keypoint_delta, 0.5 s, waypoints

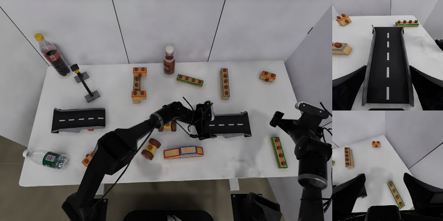R 441 671 281, 29 69 66, 91 1 -41, 99. L 195 814 322, 78 63 0, 0 0 -100, 98. Camera 852, 0 90 43, 100 0 0

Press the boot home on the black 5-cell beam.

R500501500496500501504500497 L482471493495502491497507500
